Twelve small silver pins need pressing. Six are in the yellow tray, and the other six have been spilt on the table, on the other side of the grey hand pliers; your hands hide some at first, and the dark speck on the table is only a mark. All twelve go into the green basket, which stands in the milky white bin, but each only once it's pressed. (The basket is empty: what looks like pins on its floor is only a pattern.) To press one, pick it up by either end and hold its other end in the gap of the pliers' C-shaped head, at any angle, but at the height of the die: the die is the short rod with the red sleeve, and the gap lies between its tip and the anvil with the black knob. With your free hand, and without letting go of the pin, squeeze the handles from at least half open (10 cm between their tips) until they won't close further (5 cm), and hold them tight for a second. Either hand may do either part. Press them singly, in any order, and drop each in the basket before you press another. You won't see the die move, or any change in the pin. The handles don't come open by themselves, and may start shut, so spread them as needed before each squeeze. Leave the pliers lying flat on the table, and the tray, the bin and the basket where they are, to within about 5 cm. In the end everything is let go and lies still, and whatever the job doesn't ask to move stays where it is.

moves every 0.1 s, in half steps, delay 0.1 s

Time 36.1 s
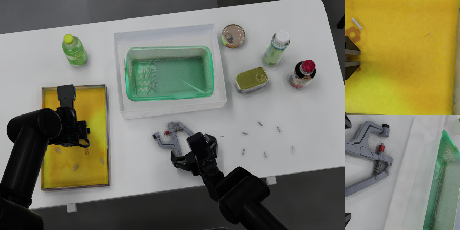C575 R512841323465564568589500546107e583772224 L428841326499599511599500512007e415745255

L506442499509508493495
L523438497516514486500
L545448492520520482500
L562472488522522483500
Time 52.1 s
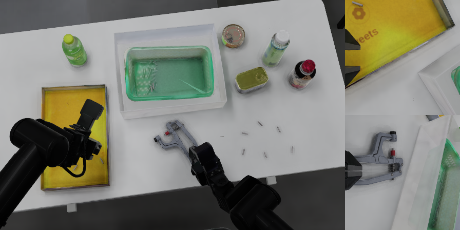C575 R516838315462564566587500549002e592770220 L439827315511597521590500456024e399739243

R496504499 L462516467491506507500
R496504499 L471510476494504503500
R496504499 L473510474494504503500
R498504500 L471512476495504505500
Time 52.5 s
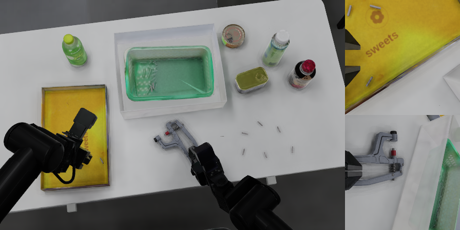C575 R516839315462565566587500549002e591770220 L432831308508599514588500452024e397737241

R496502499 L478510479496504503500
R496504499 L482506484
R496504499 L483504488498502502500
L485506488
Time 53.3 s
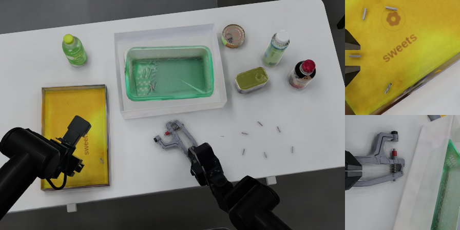C575 R515840315462565566587500550002e591770220 L426833303506599510586500449024e395736240

L495502495
L499502496
L499502496
L499502496e497492506
Le497492506
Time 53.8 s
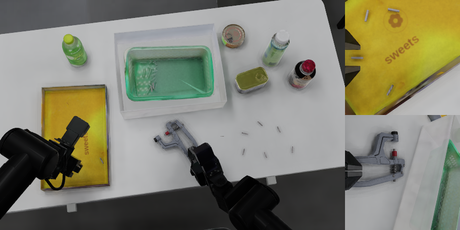C575 R515840315462565566587500550002e591770221 L426834302506599509586499449024e394735239

L494498503
L496498503
hold
hold
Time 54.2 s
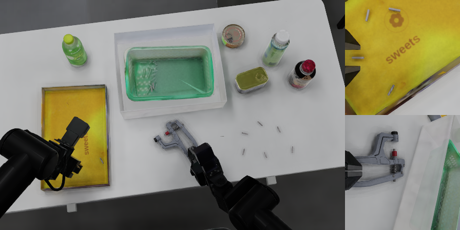C575 R515840315462565566587500550002e591770221 L425834302506599509586500449024e394734240

hold
hold
hold
R504502497500498500540 L503504504500502500491
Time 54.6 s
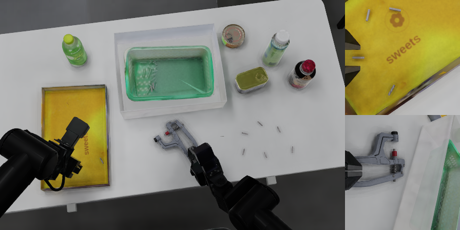C575 R515840315462565566587500550002e591770220 L425834302506599509586500449024e394734240

R507504493500498500540 L505508507500502500491
R511506493500500500540 L509512509500502500493
R507506491500500500529 L511516509
R507504493500500500517 L513520510
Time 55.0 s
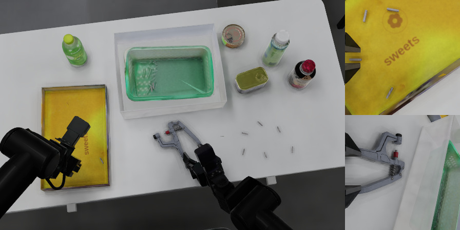C575 R516840314461564566586500550049e592770220 L425835303505599509586500448016e395735241

R504504497500500500507 L513520508
R502502498 L509512505
R502496498 L506510503
R502490498 L506510501
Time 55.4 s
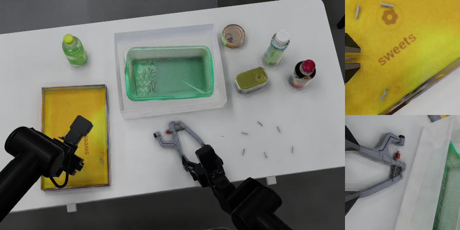C575 R516840314461564566586500551060e592769220 L426839304505599509585500448016e397737242

R502484498 L506512499
R504484501 L506512499
R502484500 L506512497
R502488500 L506512497
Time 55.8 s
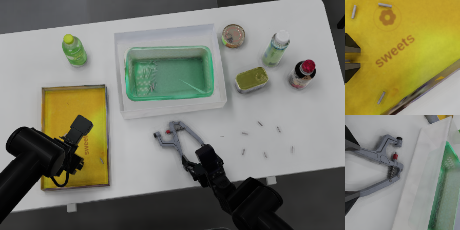C575 R516837313461564566586500551061e593769219 L426840305505599510585501448016e398737243

R502494500 L506508497
R504498501 L507504495
L506504497
L504504497
L504502497
L504502497
L502502498
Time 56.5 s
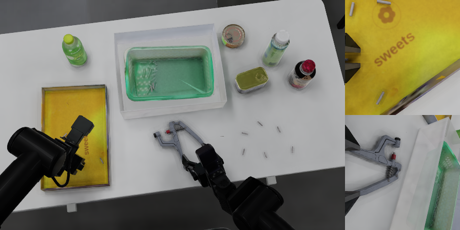C575 R516836314461564566586500551061e594769219 L426841305505599509585500448016e398738243

hold
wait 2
R500500500500500500540 L500500500500502500494
R500500500500500500540 L500500500500502500494
R500500502500500500534 L502500498500500500492
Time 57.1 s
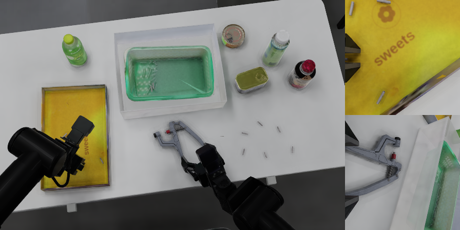C575 R517836314461564566586500551082e594769219 L427841305505599509585500447013e398738243

R497502506500500500516 L502500498498500500493
R497504508500502500505 L510472501503500494494
R495504509 L522442505505502491495
R495500507 L505456509505500495500
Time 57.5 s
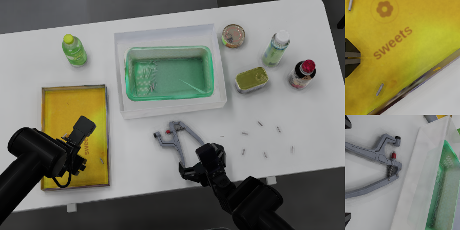C575 R516837314461564566587500550107e593769220 L430838304509599510585498447003e397737242

R497500508 L521470513509500491500
R497502508 L546468516512500481500
R495502507 L553468515512502481504
R493502507500502500500 L553474515510502481500
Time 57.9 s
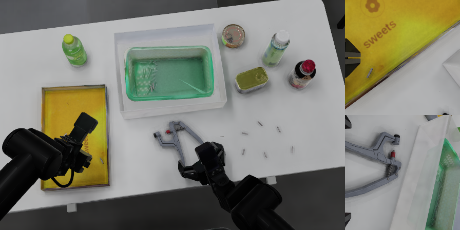C575 R516837315462564567587500550107e592769220 L437831307519597516584493446003e394735240

R493502507 L560478516513500479500
R495502507 L557482513512500481500
R497502510 L557486513510502481500
R495504509 L562486516511502479500
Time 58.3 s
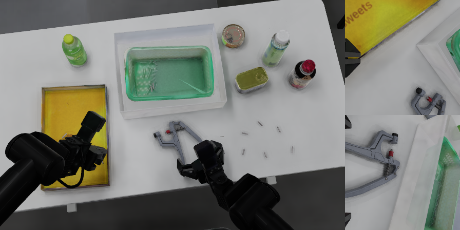C575 R516838316463564567587500549107e591770221 L450827310533591524582485445003e394736237

R493504509500502500500 L560486518513500479500
R493504509 L562492518513502479500
R493502509 L564498522511502479500
R495502509 L562502522510500481500
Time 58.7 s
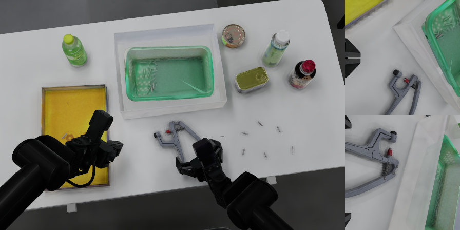C575 R515839318463565567588500548107e589770222 L463824315547583532578478442003e396739236

R493502511500502500500 L559508528510500481500e531538498
R491504511 L561512530511502479500
R491504509 L559514528511500479500
R495504509502502500500 L557518529511500479500
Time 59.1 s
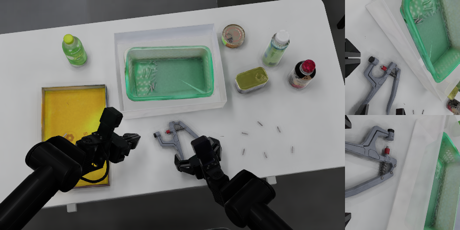C575 R514839320464565567588500547107e587771223 L475825321558572538574472439003e402746237

R493502511 L556520531511502479500
R493504509 L553522527508502481500
R493502507 L532514516505500491500
R493502505 L525512513505500493500
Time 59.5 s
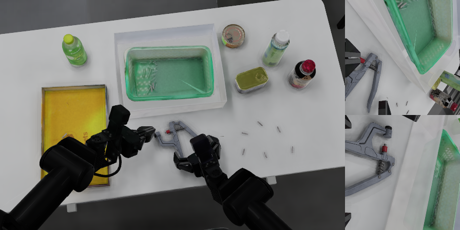C575 R514840322465564568589500546107e586771224 L486828327568560542569466436003e410753239

R493500505 L524510517505500493500
R495500505500500500500 L524512515503500492500
R496500503 L523508513503500492500
R496502503 L517506510503500494500
